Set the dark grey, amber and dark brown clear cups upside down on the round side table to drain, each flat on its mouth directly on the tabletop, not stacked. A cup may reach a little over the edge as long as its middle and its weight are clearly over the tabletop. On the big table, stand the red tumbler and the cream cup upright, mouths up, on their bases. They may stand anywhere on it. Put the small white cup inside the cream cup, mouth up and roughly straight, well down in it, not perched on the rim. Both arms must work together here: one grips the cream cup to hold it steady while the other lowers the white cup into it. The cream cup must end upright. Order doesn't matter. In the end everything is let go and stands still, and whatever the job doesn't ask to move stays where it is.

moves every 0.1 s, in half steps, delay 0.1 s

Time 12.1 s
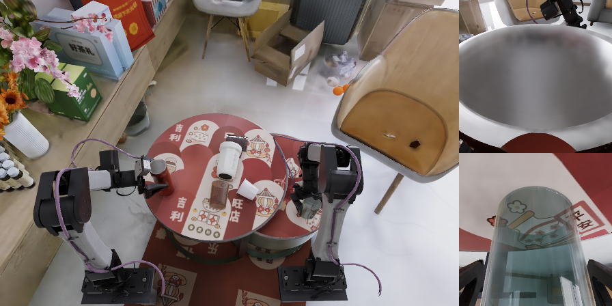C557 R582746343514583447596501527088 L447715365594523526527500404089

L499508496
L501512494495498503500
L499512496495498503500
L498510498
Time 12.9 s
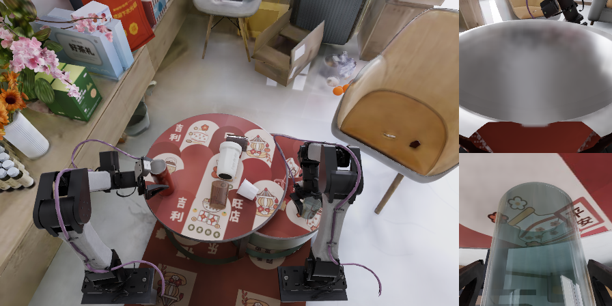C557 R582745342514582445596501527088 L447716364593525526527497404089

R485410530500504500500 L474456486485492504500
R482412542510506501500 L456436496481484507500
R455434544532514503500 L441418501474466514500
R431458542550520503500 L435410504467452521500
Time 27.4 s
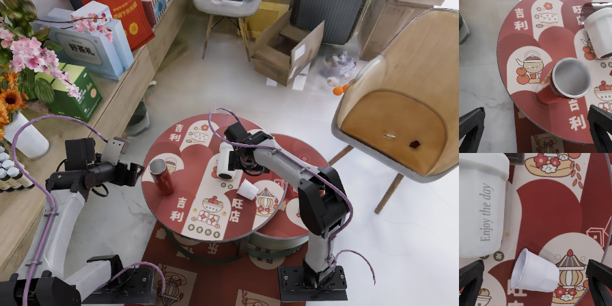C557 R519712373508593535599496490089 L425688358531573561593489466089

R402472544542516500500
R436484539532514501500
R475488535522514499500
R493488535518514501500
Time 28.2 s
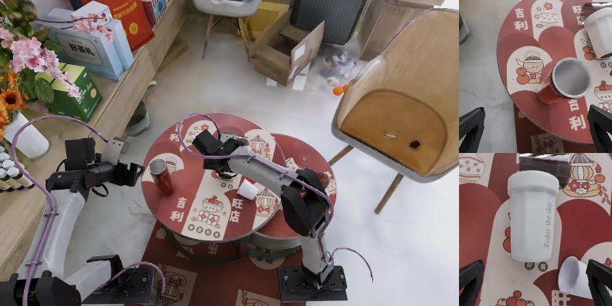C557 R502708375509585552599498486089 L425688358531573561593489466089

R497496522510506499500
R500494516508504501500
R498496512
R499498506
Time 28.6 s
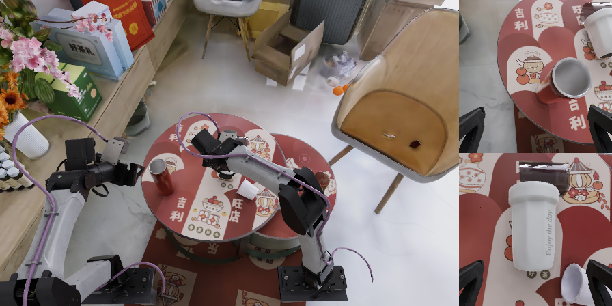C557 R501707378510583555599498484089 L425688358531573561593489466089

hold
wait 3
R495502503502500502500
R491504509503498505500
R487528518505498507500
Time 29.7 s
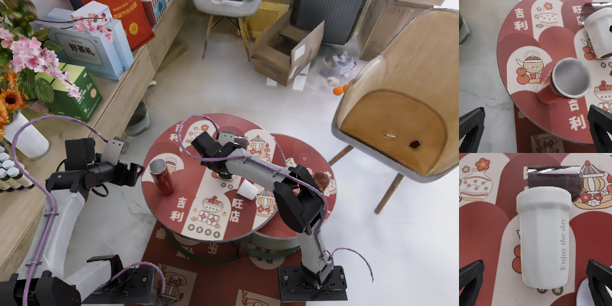C557 R499715382508580559598503483089 L425688358531573561593489466089

R508608526494496499500
R503574521
R500552516497494504500
R497538508498494502500
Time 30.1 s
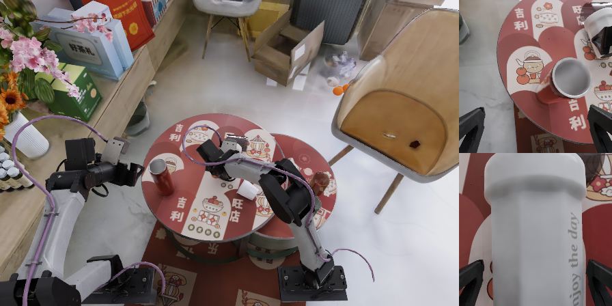C557 R502731386511582557598500481089 L425688358531573561593489466089

R498534500496496501500
R501526494494496499500
R501520492494496499500
R501516490494496501500
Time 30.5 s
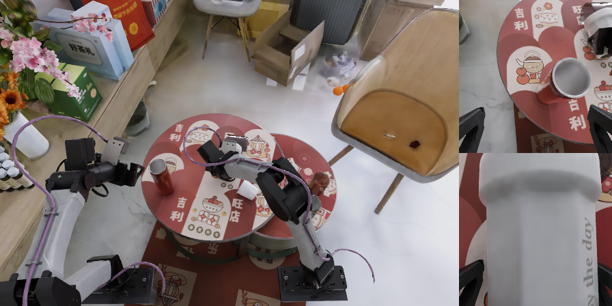C557 R502734388510581558598501481089 L425688358531573561593489466089

R501516492494496501500
R501516492494496501500
R501516490494496499500
R501514490494496499500
R501512490494496499500
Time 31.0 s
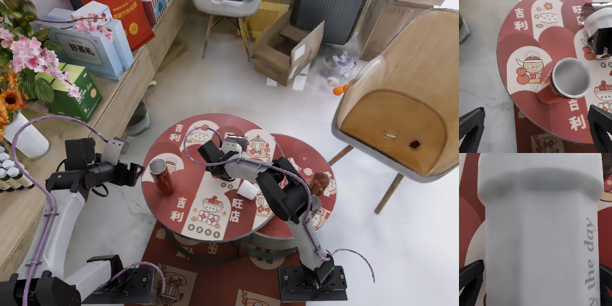C557 R502735388510582557598501482089 L425688358531573561593489466089

R501508494
R503504496
hold
hold
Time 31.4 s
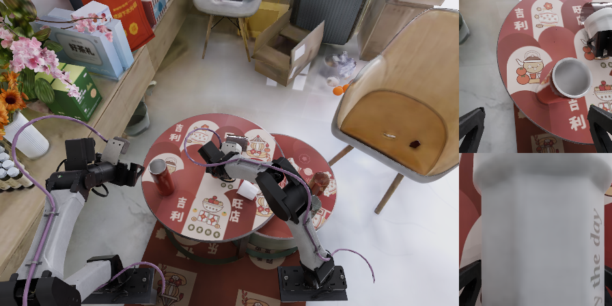C557 R502736387509583555599501484089 L425688358531573561593489466089

hold
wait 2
R502500500500500500460
R500500500500500500460
R500498500502500500460
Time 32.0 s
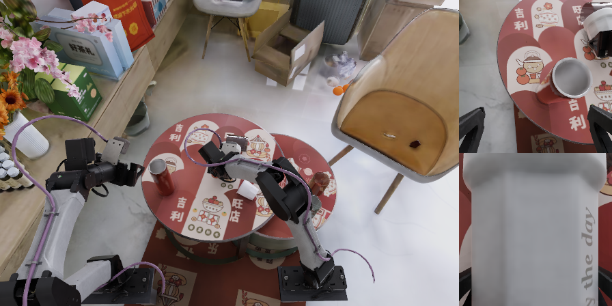C557 R502737387509583555599500484078 L425688358531573561593489466089

R500498500502500500460
R500498500502500500460
hold
hold
R503496494500502498490
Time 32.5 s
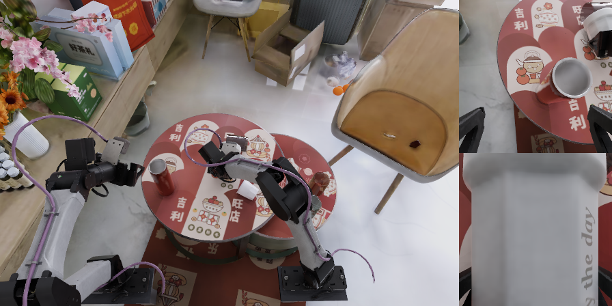C557 R502737387509583555599501484078 L425688358531573561593489466089

R506492489497502495490
R510468475495502493490
R514444464493504491490
R491414454497498495490
R463386450504494503490
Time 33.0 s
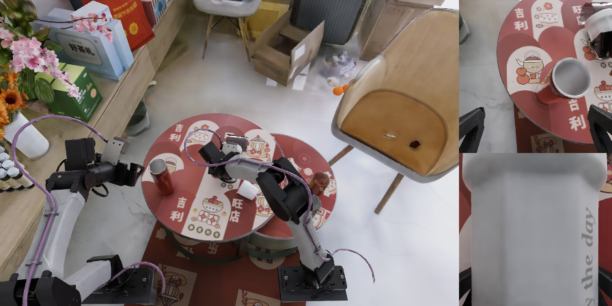C557 R503736384511584553599497484078 L425688358531573561593489466089

R425388448509486507490
R400398449515482510490
R383416454516480515490
R383432456516480515490
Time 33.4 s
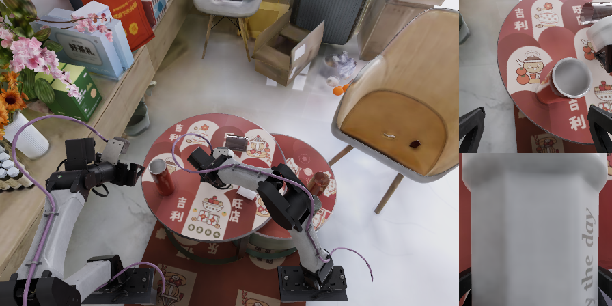C557 R494730373508586551600495494078 L425688358531573561593489466089

R410462477516488515490
R436492495514494512490
R469520507511502508490
R484538512509504505490
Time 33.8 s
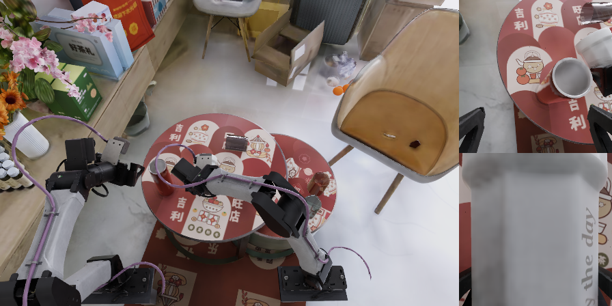C557 R481728366498584554600499504078 L425688358531573561593489466089

R494534511508506503490
R492522513508506503490
R487502516509506505490
R487496516509504505490
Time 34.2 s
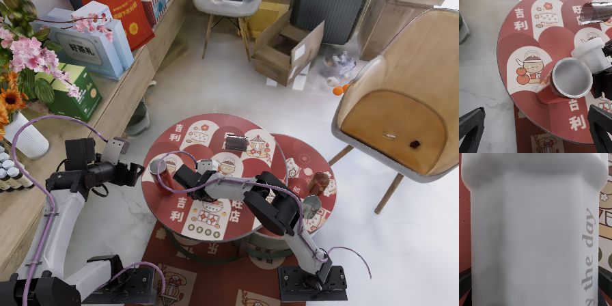C557 R482736366500585553600498503078 L425688358531573561593489466089

R490494513507504505490
R492494511508504503490
R492494511508504503490
R492494511508504503490
R492494511508504503490
R492494511508504503490
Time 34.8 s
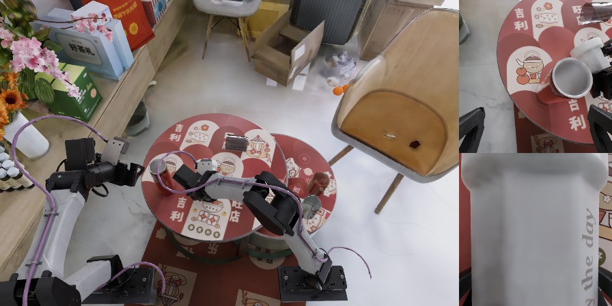C557 R481736366500584554600498503078 L425688358531573561593489466089

R494494511506504503490
R495494507
R495494505
R495494503
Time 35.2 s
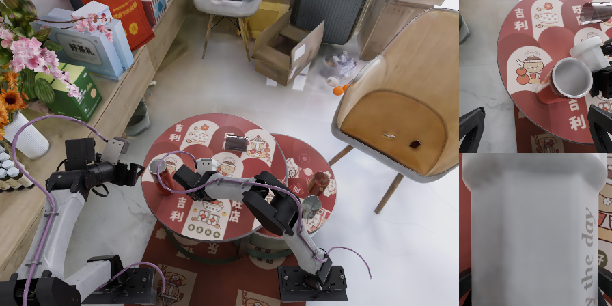C557 R481736367500583556600499501078 L425688358531573561593489466089

R495494503
R495494503
R496496501
R496496501
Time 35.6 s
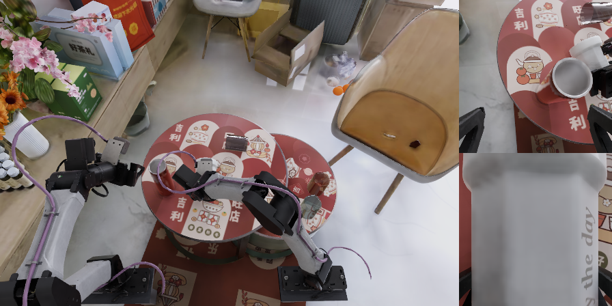C557 R481736368500583556600499501078 L425688358531573561593489466089

R496496499
R498496500
R498496498
R498496498
R498496498
R498496500
R498496500
R498496498
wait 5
R500498500500500500514
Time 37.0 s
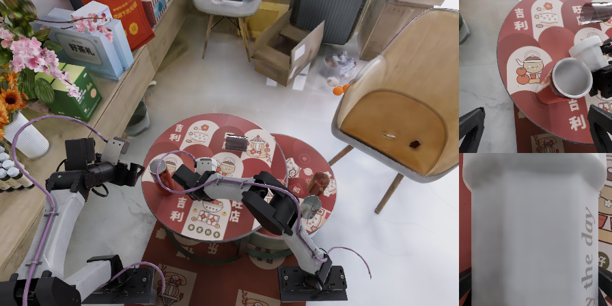C557 R481736368500583556600499501078 L425688358531573561593489466089

R500498500500500500513
R500498500500500500512
hold
R504502499
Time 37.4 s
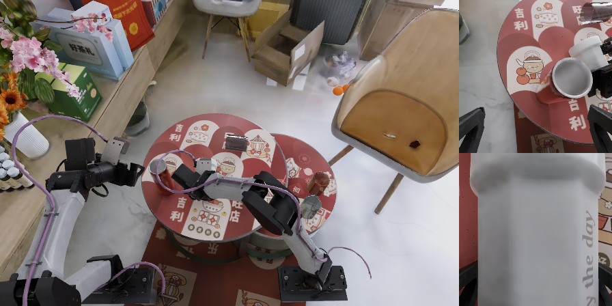C557 R480736368500582557600500501089 L425688358531573561593489466089

R504502499
R502502498
R502502498
R507500493
R512496490497500495500
R514476474495494493500
R516454460493488493500
R524424449491470495500
R531408444486452496500
R561428444479430491500
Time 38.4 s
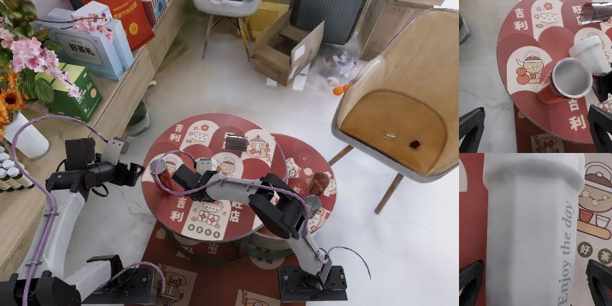C557 R482728363498583555600497508089 L425688358531573561593489466089

R584456450472412484500
R624490456465402479500
R643504461461396476500
R644504459461396478500
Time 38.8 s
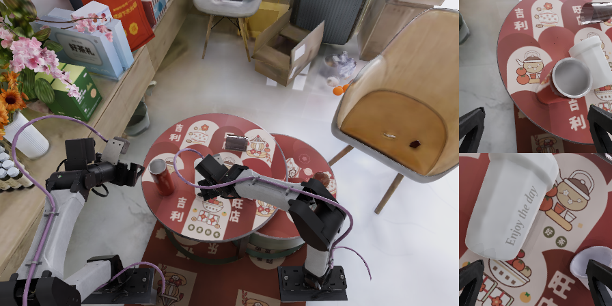C557 R498718358486589542590494543089 L425688358531573561593489466089

R632498455464396485500
R607496461469410489500
R590498465473426494500
R559500470478446499500
